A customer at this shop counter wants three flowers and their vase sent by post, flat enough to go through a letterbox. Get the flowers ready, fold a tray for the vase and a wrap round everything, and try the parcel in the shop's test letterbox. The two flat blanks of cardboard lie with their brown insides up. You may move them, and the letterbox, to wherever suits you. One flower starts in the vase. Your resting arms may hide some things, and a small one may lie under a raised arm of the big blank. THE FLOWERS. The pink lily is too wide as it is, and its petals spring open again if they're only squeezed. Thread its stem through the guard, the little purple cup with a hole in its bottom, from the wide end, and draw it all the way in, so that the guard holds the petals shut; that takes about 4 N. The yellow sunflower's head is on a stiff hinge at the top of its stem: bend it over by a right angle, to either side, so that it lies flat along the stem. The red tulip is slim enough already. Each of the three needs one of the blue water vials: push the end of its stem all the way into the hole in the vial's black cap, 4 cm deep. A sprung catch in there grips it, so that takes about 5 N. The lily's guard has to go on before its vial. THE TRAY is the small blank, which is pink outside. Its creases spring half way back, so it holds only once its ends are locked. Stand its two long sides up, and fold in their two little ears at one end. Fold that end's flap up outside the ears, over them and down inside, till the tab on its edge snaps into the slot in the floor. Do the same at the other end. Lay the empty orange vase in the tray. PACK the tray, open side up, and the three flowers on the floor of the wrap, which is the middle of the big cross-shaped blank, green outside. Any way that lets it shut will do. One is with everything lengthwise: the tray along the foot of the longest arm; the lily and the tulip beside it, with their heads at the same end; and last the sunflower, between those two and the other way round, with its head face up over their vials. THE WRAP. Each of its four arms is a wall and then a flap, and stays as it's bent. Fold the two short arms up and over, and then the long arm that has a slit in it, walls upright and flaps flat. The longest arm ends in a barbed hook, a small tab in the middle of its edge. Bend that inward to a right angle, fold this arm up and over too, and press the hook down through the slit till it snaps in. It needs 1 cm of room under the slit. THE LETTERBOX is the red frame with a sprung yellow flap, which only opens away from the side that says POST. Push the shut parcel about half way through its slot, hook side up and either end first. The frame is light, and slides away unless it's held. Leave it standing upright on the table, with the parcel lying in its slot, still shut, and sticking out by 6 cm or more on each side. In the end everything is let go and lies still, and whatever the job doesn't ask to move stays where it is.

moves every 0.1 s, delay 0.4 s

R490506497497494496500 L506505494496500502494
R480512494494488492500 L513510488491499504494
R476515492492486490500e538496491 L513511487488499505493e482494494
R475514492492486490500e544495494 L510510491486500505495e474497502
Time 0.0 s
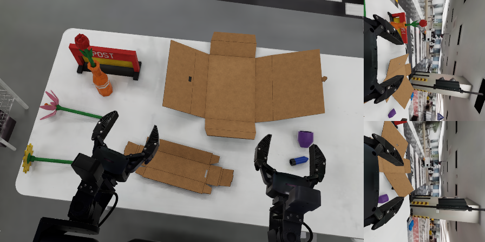C569 R569682311523510597597503476099e555646170 L475675321540511591592493461099e439645182

R472513493492485490500 L509510492486501507495
R472513493493486491500 L509509494486500507500
R474513493493486491500e532495503 L508510495486499506495e489508518
R475514492492486491500e534495506 L508509497486499506500e488510525
R473512494493486490500 L509512496486500507495
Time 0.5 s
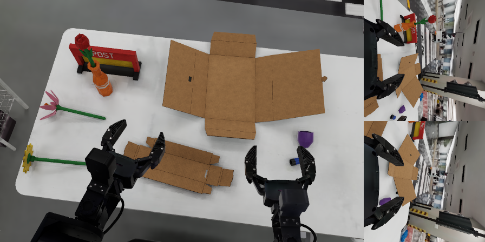C569 R559689308505519598599486498099e568644168 L479682317536533587593494464091e434644181

R472512494493486491500 L509511497487500506500
R474512493493486491500 L509513496486500506495e509514533
R475511494493486490500 L508514497486499506500e511514537
R474512494493486491500 L506515499487499507495
R474511495494486491500 L507517498486499507500
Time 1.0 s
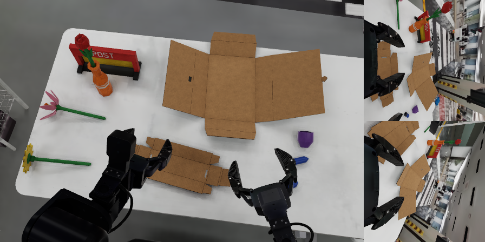C569 R546697304486534593592471525099e580643169 L482691313529561574594495467085e433648190

R475512494493486491500 L508518497485499506495
R474511494493486491500 L508517498485499506500e519505538
R474511495493486491500 L506519498485499506500e494502550
R474512494493486491500 L498522499484499509500
R474511495494486490500 L497525498482498510500e495497554
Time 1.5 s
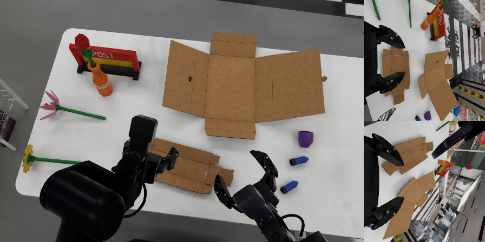C569 R532706299469552580575461554099e586644176 L486702309518584552595498470079e442654209

R474511494494485490500 L499526498481498510500e505494552
R484506497496491495500 L499518500487499506500e502495535
R488507498497493495500 L501514501491500504500
R487510496495492494500 L500513498491500505500
R484508496496491495500 L504512498490499504500
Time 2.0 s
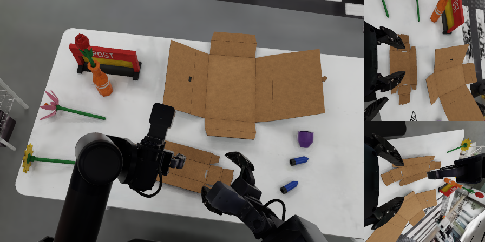C569 R520712296462566565554459574099e589646186 L489710306509595531596501471077e444654226

R490504500498495497500 L501507500494499502500e496495517
R493504499498496497500 L501505500496500502500e490495516
R492504498498496496500 L497507500496500504500
R492504498498496497500 L501506499495500502500
R492504498498496498500 L501505500496500502500
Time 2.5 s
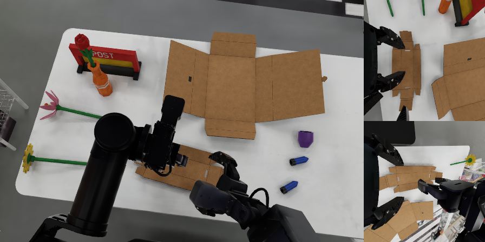C569 R513716294460575553538460584099e588648196 L490717305502599513596502472077e449652240

R495505499498496497500 L501505500496500502500e491494516
R494504499498496497500 L501505500496500502500e487493518
R494503499498496497500 L497505501497500504500
R496502500 L500502500
R498501501
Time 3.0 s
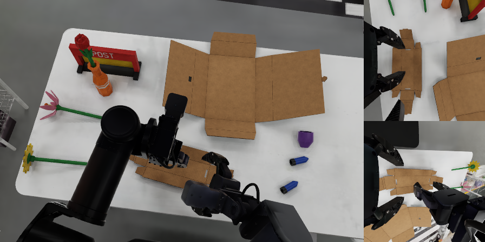C569 R510718293461578548531462587099e588649200 L490720305498600506596504472077e448650245

L498501501
hold
hold
hold
hold
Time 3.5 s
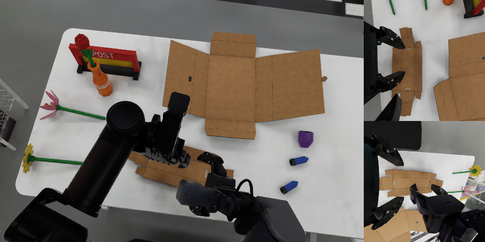C569 R508719292461580545526463589099e587649204 L490721304495600502596505472077e445648250

R500504500 L500515501
R500508501 L500530502
R500507501 L499528500
R500508502 L499514500e489493512
R500510504 L500505500e487493512
R501511504 L497504501
R502511504 L501504499
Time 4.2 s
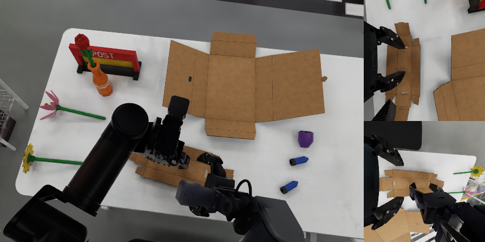C569 R508721292461581545525463589099e586650204 L490729305495600502596505473077e444647252

R501511504 L500504500
R501512504 L499505499e494496507
R502507506 L498504498e493495507
R503502508 L497504498
R503499510 L497504498
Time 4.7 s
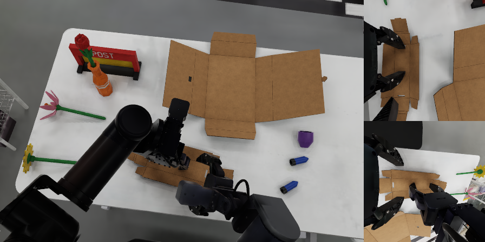C569 R508727293461581544525463589099e585650205 L490732306495600502596505472077e441645255

R502499509 L497504497
R502497507 L497504497
R502495506 L497504497e495497504
R502494507498501501500 L497504497e494496505
R503494509496501502500 L497504498
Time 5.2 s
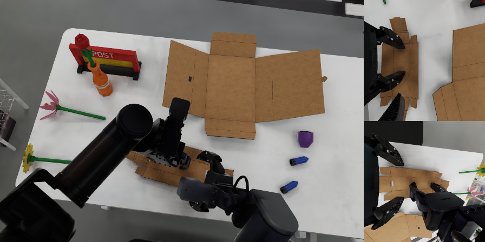C569 R509729297461581545525463589099e584650207 L491732306496600502596505472077e439644257

R503494512493501503500 L497504497
R504495513490501504500 L497504497
R505496515490501504500 L497504497
R506498517491501503500 L497504497
R505498513496501501500 L497504497
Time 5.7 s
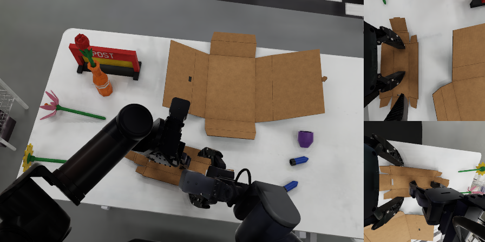C569 R509728297460583539526469592099e584650210 L491732306496600502596505472077e438643258

R506499512497501501500 L497504496e496497504
R504502508494501502500 L497504496e495496504
R505501511493501502500 L496504497
R505501511493501502500 L497504497
R505501512493501502500 L497504496
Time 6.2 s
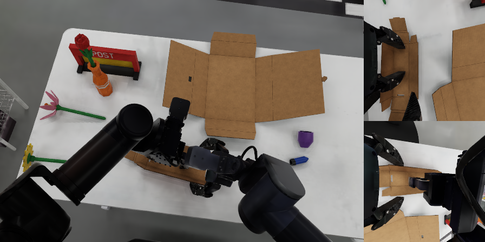C569 R510728301455586525527486595099e582649218 L491732306496600502596505473077e437643259

R504500510496501501500 L496504496
R504499507 L497504496
R502499503 L497504496
R502499503 L496504496
R502499503 L496504496
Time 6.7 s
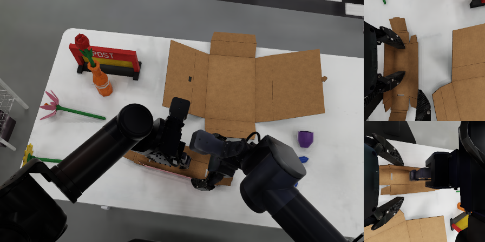C569 R511729305452587514528500596099e580648225 L491732306496600502596505473077e436642260

R502499503 L497504496
R502499503 L497504496
R501499502 L496504496
R501499502 L496504496
L496504496
L496504496
L497504496
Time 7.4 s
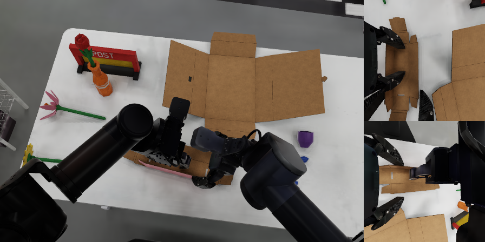C569 R511729305452587514528500596099e580648226 L491732306496600502596505473077e436642260

L496504496
L496504496
L496504496
L496504496
R500503501500498500500 L496504496
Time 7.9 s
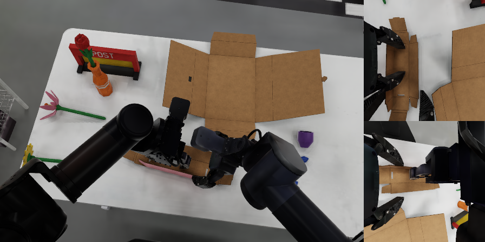C569 R511729305452587514528500596099e580648226 L491732306496600502596505473077e436642260

R501505502 L496504496
R501509499497498500500 L496504496
R499512496493499501500 L496504496
R499511494492500502500 L496504496
R499508493492500502500 L496504496
R499504491492500501500 L496504496e496497504
R497501489493500501500e502496508 L496504496e496497504
